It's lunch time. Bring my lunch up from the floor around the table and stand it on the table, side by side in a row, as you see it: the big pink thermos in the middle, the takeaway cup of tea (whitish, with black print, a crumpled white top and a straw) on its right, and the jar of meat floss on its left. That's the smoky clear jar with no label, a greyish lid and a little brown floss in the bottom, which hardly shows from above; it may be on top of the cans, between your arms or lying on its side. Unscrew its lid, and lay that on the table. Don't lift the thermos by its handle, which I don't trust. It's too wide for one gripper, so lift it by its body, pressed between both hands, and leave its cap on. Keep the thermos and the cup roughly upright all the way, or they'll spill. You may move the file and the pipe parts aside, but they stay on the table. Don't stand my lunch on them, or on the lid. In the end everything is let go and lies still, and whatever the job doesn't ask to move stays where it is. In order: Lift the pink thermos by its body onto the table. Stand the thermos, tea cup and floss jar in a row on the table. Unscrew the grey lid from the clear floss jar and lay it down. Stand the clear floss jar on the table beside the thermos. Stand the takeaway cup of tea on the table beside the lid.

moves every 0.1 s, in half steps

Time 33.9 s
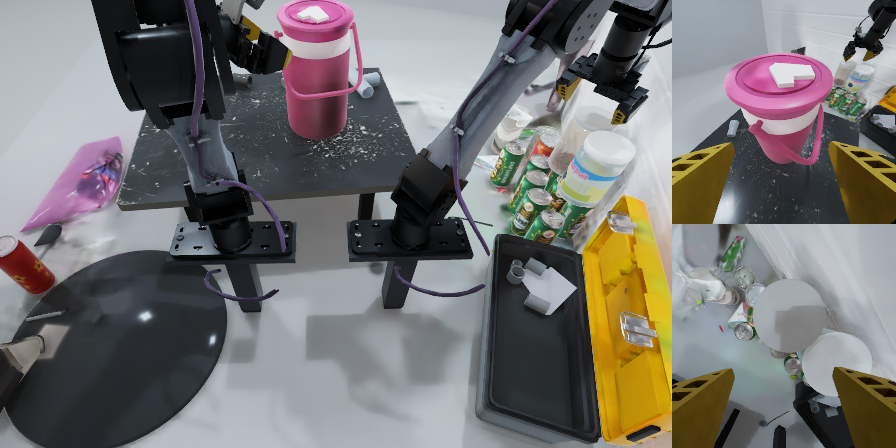C550 R636614429524596516561498421093 L476584431572543555561498421094

hold
hold
hold
hold
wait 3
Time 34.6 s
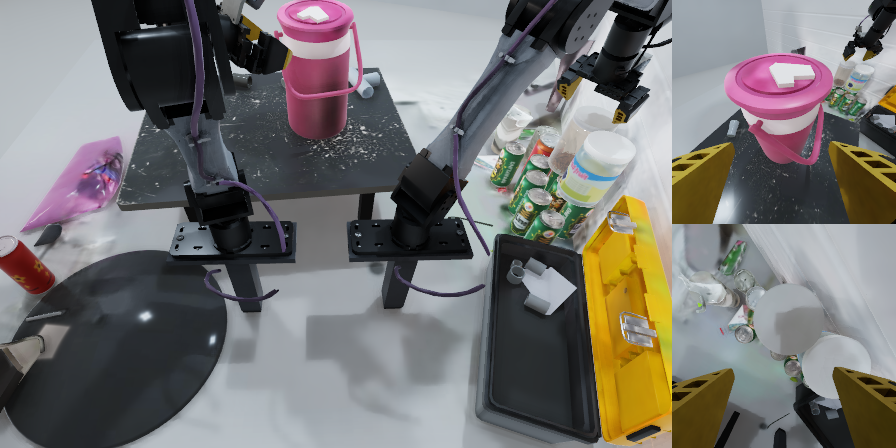C550 R637614430526595517560498420093 L476584431572543555561498421094

hold
R497502497
R495502496
R501502502
R508500507502502501500
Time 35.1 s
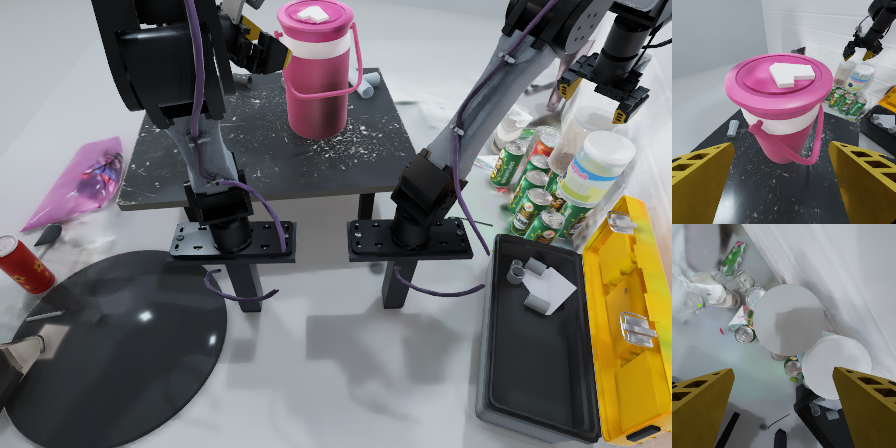C550 R637614430526595517560498420093 L476584431572543555561498421094

R519504512
R528508519
R537514523
R533516522
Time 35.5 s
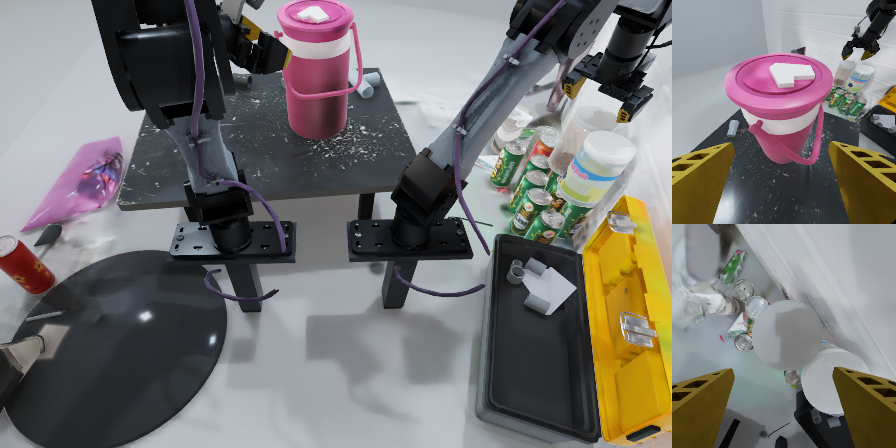C550 R642615433528594518559498420093 L476584431572543555561498421094

R523512515
R514510510
R508508507498498506500
R508510507498498506500
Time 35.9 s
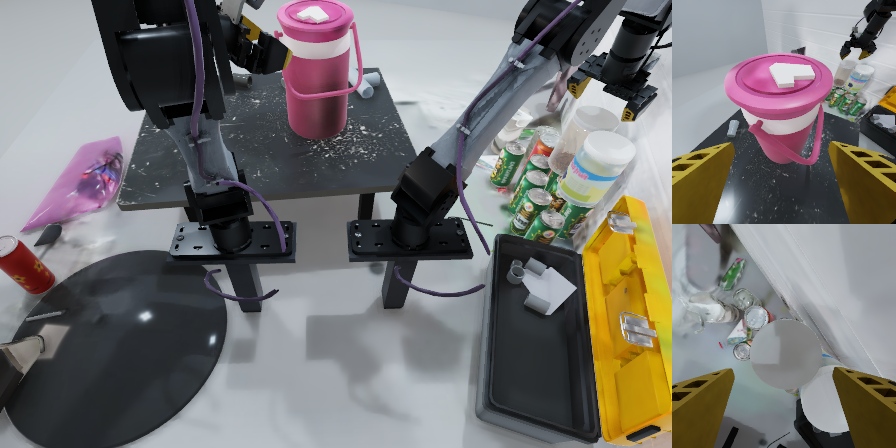C550 R646616436529594519559498419093 L476584431572543555561498421094

R505512504498498508500
R503512503498498508500
R505512506498498508500
R507510506
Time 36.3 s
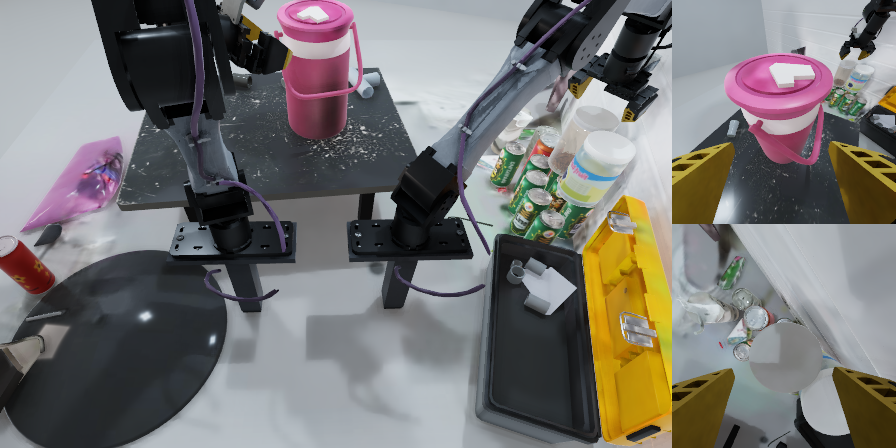C550 R646617436526595518559499419093 L476584431572543555561498421094

R508514502497498503500
R507516498496496501500
R507514498
R509510498
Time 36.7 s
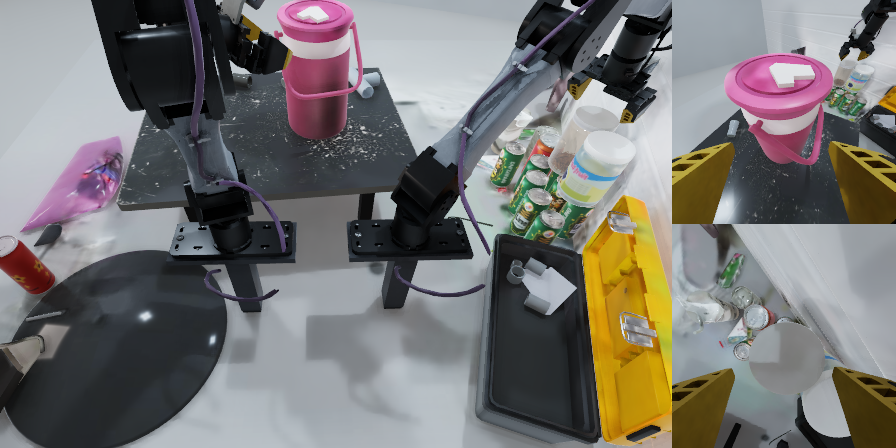C550 R646617436525595517559499419093 L476584431572543555561498421094

R509508498
R509508498
R509508498
R509508498
R509508498
R509506498
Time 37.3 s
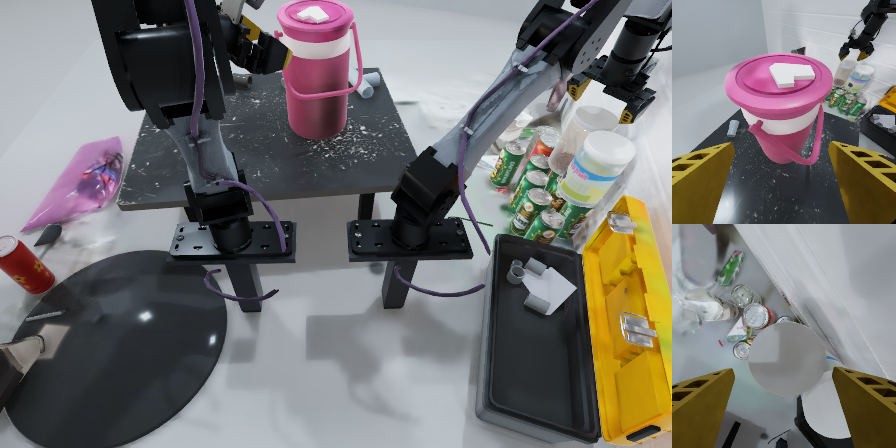C550 R646618436524596517560499420093 L476584431572543555561498421094

R509504498
R509502498
R509502498
R509500498
R509502498
R509500498
R509502498
R509500498
R509502498
R515510498499496496500
R521520498500494494500
R520524497500494494500
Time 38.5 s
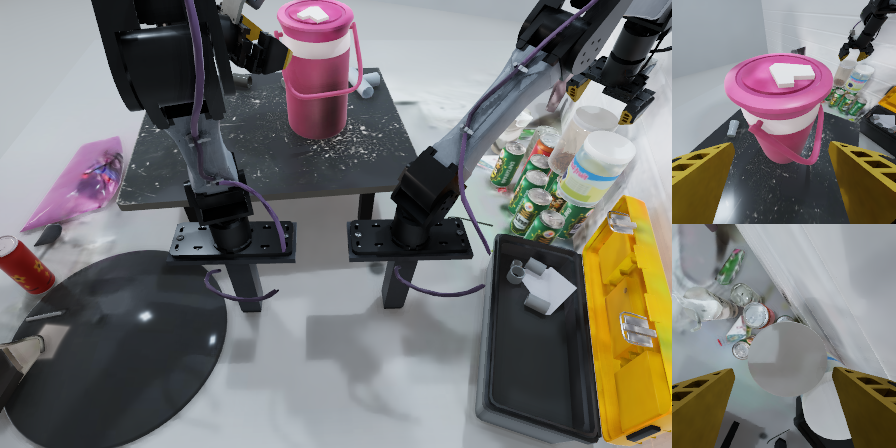C550 R646619436524596517560499420093 L476584431572543555561498421094

R520526497500496494500
R520532497500498494500
R520536497500498494500
R520540496500500494500
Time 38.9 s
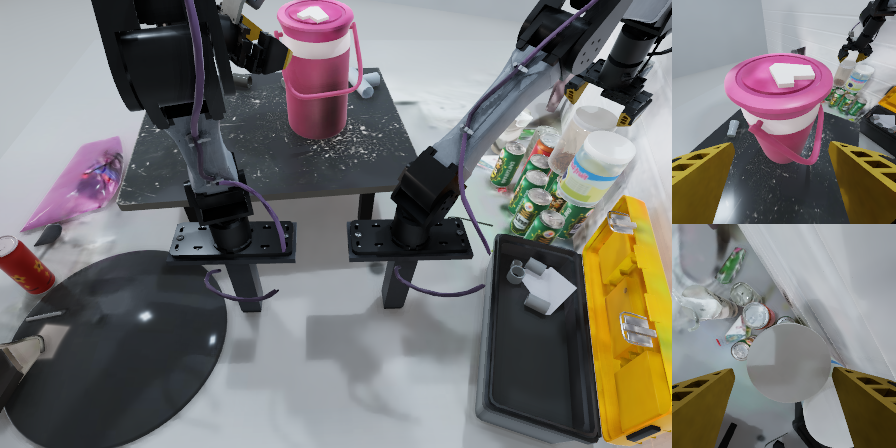C550 R646620437524596517562498421093 L476584431572543555561498421094

R518540495
R519536493
R517534492
R517534492
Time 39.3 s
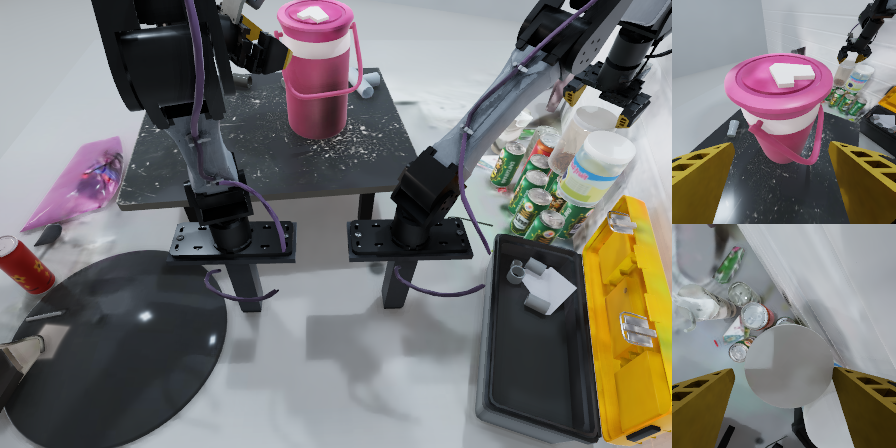C550 R646622437525595517562497422092 L476584431572543555561498421094

R517532492
R511524493501502498500
R504516493501506502500
R506516493
R506516493
R506516493
R506516493
R506516493
R506516493
R506516493
R506516493
R506516493
R506516493
R506516493
R506516493
R506516493
R507508492496504499500
R509498490493502496500
R509500490493502496500
R509500490493504496500
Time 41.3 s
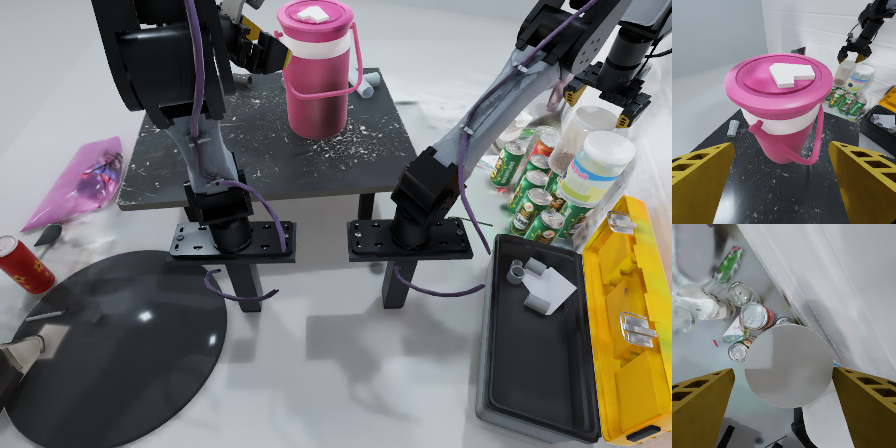C550 R646621437525595516562497422092 L476584431572543555561498421094

R511506491495504494500
R512512493497506495500
R512514493497506495500
R512520493497506495500
R512524493497508495500
R512524493497508495500
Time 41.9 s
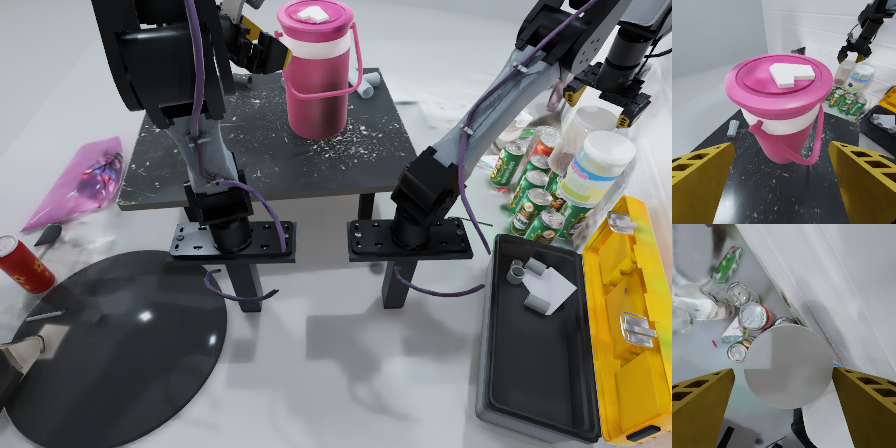C550 R647622437526595515561496421092 L476584431572543555561498421094

R512524493499506496500
R508520494
R504518493498504499500
R504518493
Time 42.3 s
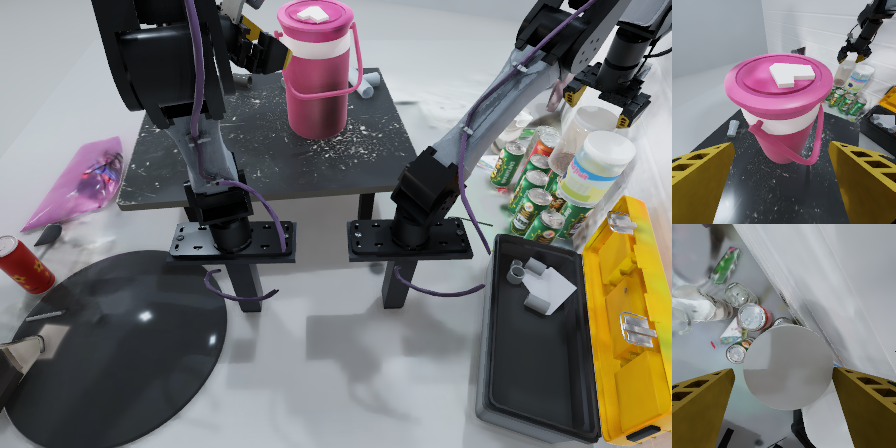C550 R647622437527595515561495421092 L476584431572543555561498421094

R504516493
R504518493
R504518493
R504518493
R504518493
R504518493
R504518493
R504518493
R504518493
R504518493
R504518493
R504518493
R504518493
R504516493
R501492496499502502500
R496466499498500501500
R496466499
R497470497
R503482488501502502500
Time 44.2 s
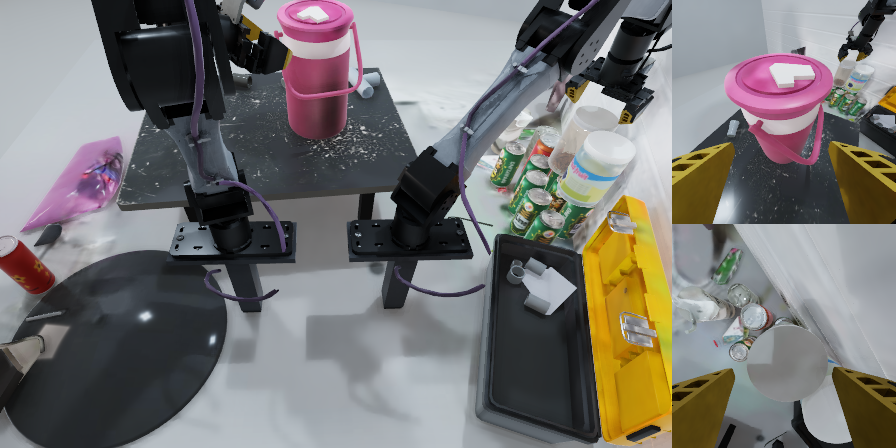C550 R647619437526596514561496421092 L476584431572543555561498421094

R508488481505504504500
R511490478507506504500
R513492477507506504500
R513492477505506504500
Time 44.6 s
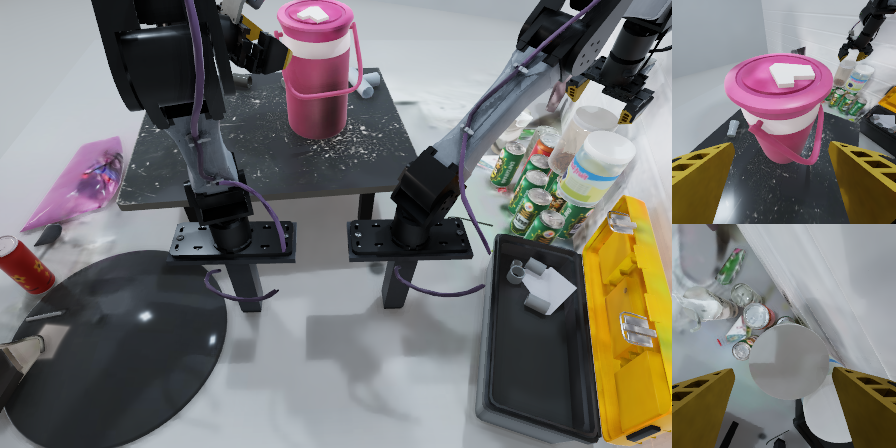C550 R646619437524596517561499421093 L476584431572543555561498421094

R516492475504506501500
R516492475502506501500
R518492476502506499500
R516494482501506498500
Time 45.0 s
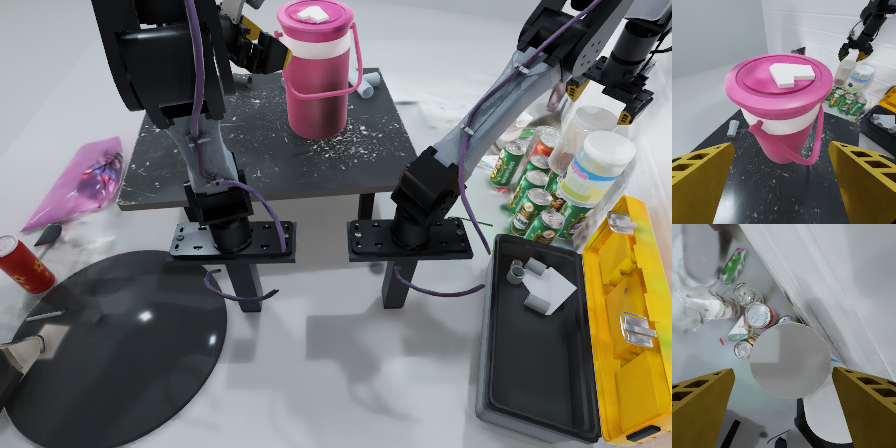C550 R646619437522596518561500421093 L476584431572543555561498421094

R515498486499504496500
R515498486499504496500
R514500489497504495500
R511504493497502495500
R513502491498502493500
R513502491497502495500
R513502491497502495500
R511502491497502495500
R513502491498502493500
R511502491497502495500
R513502491497502495500
R513502491497502495500
R513502491497502495500
R513502491497502495500
R513502491497502495500
R511502491497502495500
R511502493497502495500
R506498502502502492500
R501494511505504491500
R497488516507504490500
R497474518509502490500
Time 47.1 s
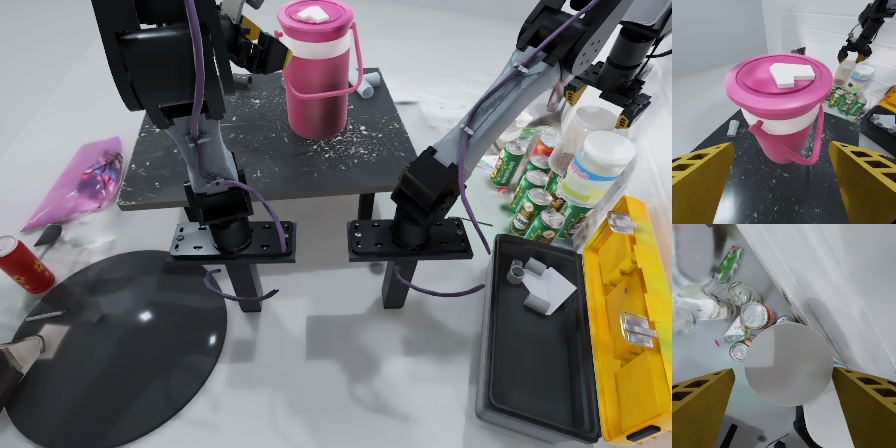C550 R646621437525596516561498420092 L476584431572543555561498421094

R497472516513506485500
R498472512516510482500
R497472510518514480500
R495470509520514481500
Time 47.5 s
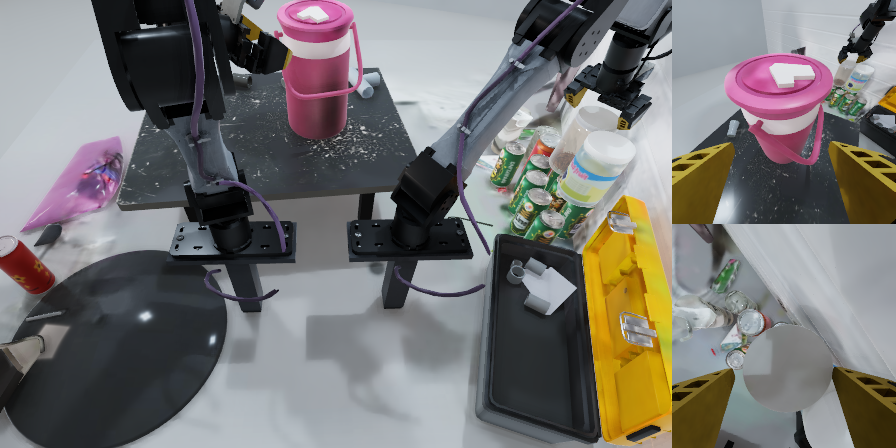C550 R647622436532593518558496419092 L476584431572543555561498421094

R493470508517512486500
R491472508515510490500
R490474505512508495500
R491478502509506498500
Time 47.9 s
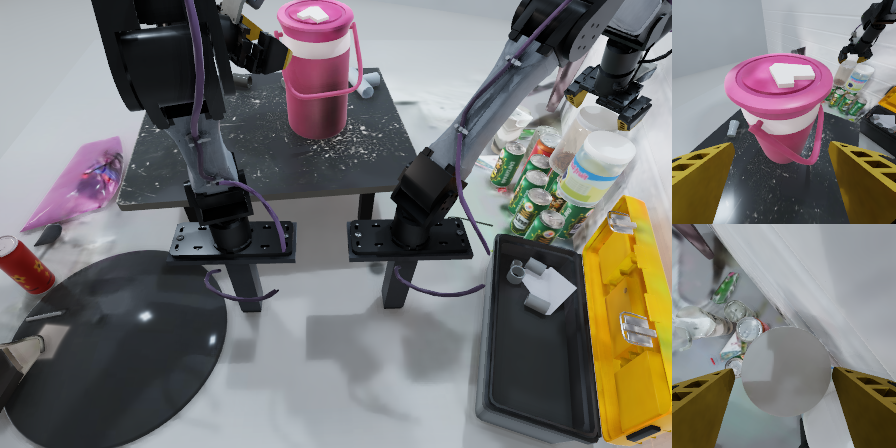C550 R648622436539590520554496416092 L476584431572543555561498421094

R489478501506504500500
R490480497506504502500
R490480499506504502500
R490480499506504502500
R490480499506504502500
R490480499506504502500
R490480499506504502500
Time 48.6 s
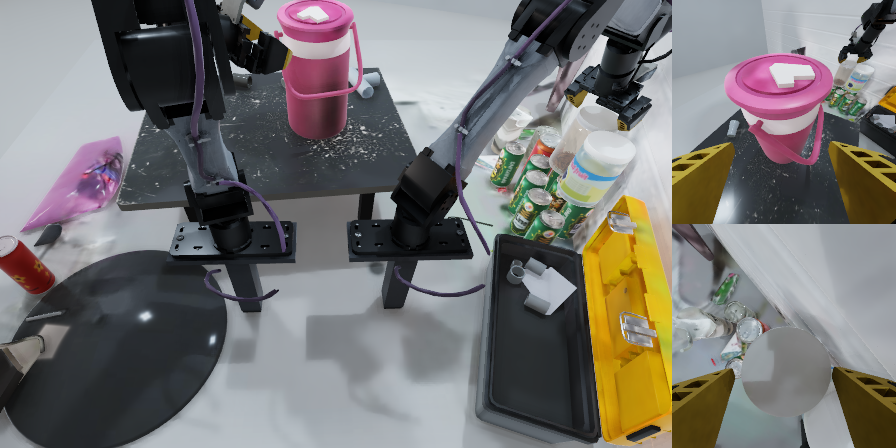C550 R648621436539590520553496415092 L476584431572543555561498421094

R490480499
R490482499
R491482503
R490482505
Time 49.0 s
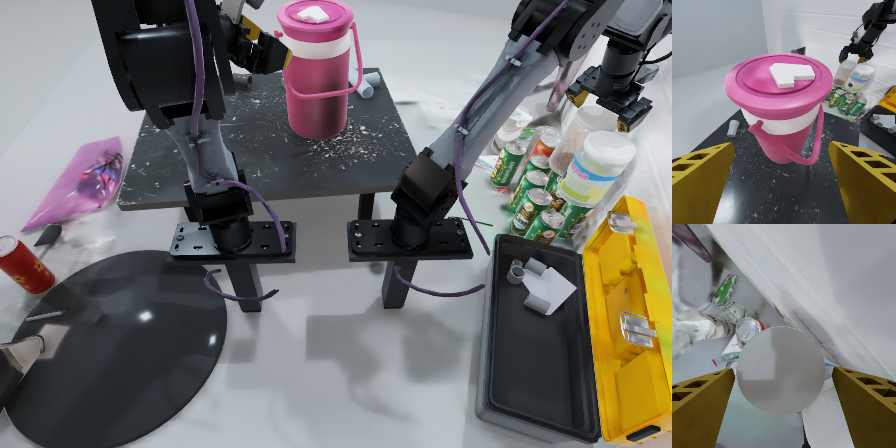C550 R648621435539590520551497414093 L476584431572543555561498421094

R490482505
R492482506
R492482506
R492482506
R492482506
R492482506
R492482506
R492484506
R492486506
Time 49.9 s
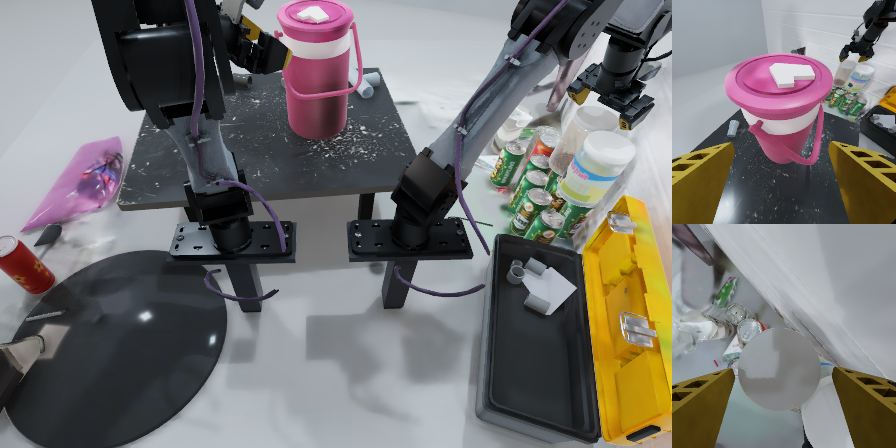C550 R648619435540589521551498414093 L476584431572543555561498421094

R492494506
R491502503
R491506503
R491506503
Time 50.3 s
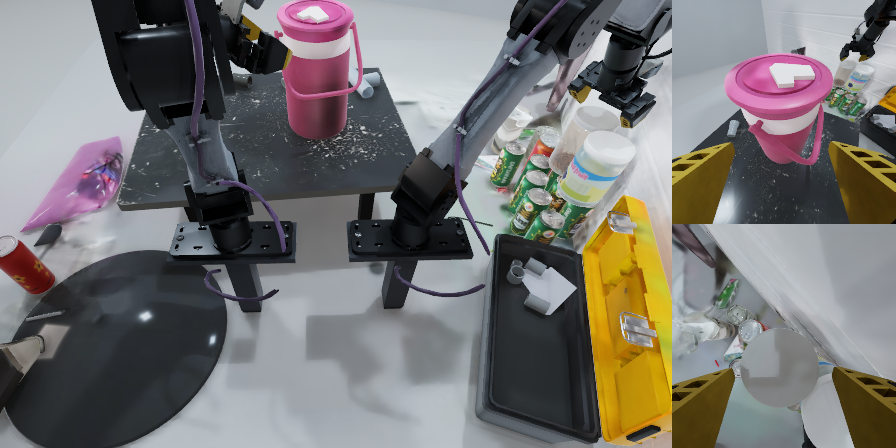C550 R648619435540589521551498414093 L476584431572543555561498421094

R493506504
R493504504
R493504504
R493504504
R493504504
R493504504
R493504504
R488506511505494506500
R484508520508492509500
R487508517508492507500
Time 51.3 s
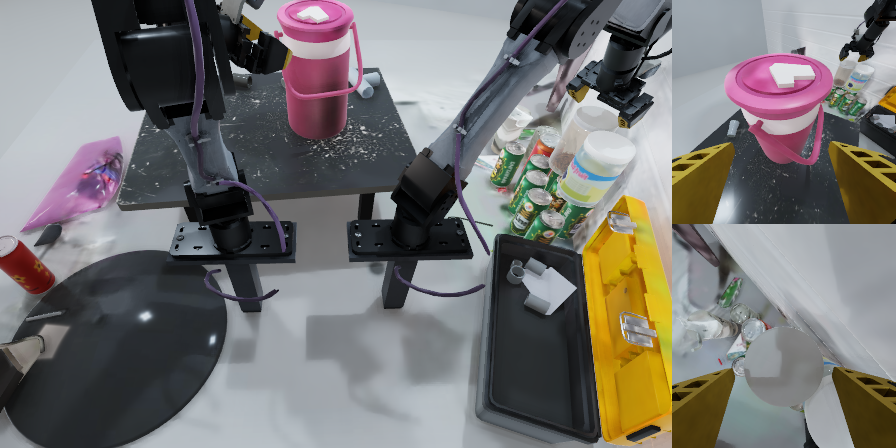C550 R647619436538589524552500415093 L476584431572543555561498421094

R490510512505494506500
R494516507
R496520505502498501500
R497528503
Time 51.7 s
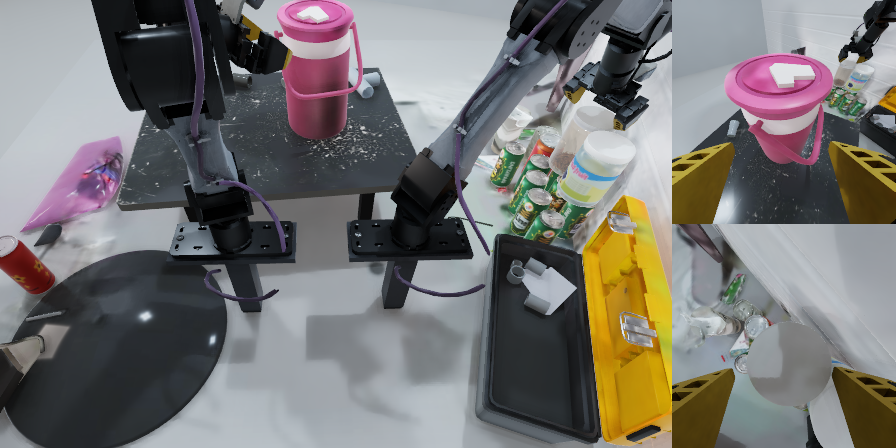C550 R646620436536590525553502415093 L476584431572543555561498421094

R501528504
R503526505
R501530504
R501534504
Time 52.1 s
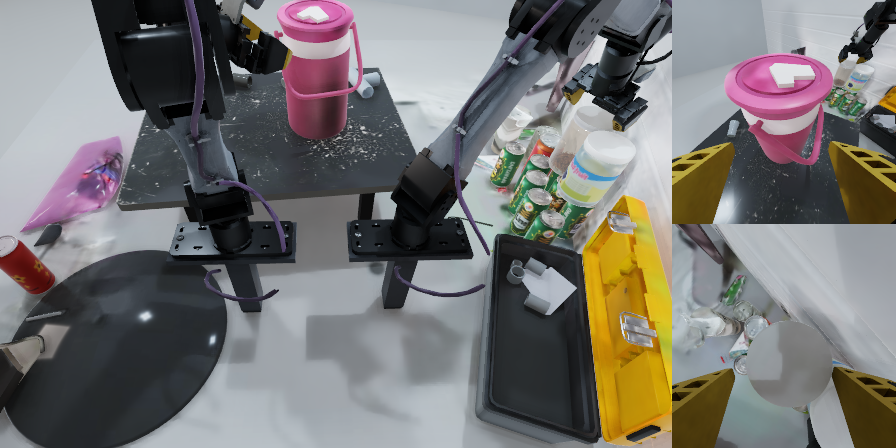C550 R646621436537589526553502415093 L476584431572543555561498421094

R501534504
R501534504
R504530501498500499500
R507528496497502497500
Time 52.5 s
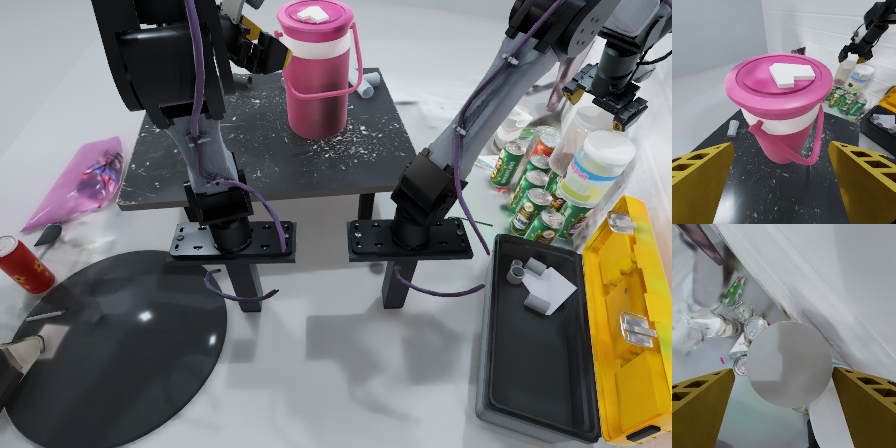C550 R646621436538589526553502415093 L476584431572543555561498421094

R509528497
R507528498
R504528499
R504528499
R504526499
R504528499
R504526501
R504526501
R504526501
R504526501
R504526501
R504526501
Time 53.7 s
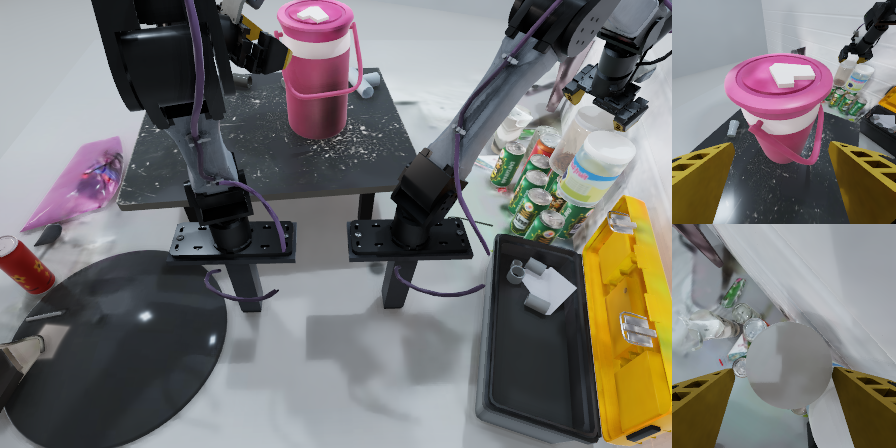C550 R647621436540588526552502415093 L476584431572543555561498421094

R502526499
R502526499
R501526498
R499526498494500505500
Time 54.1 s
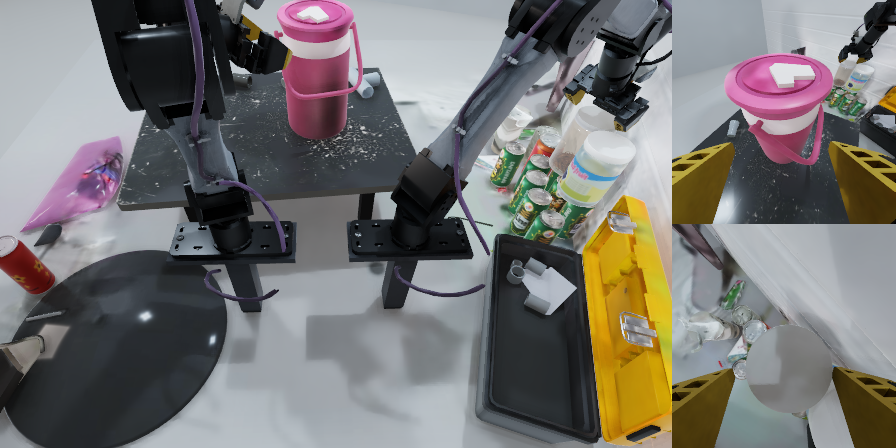C550 R647621436541588526552501415093 L476584431572543555561498421094

R499524498494500505500
R499524498494500505500
R499524498494500505500
R499524498496500505500
R499524498496500505500
R497524497496500505500
R496524499496500505500
R496524499496500505500
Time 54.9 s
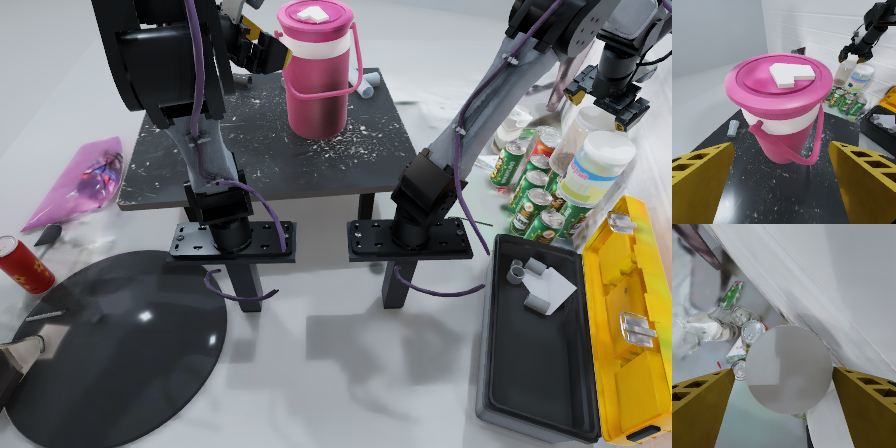C550 R647621436541587525552500415093 L476584431572543555561498421094

R495500496496500505500
R495476496496500505500
R493478496496500505500
R494480498
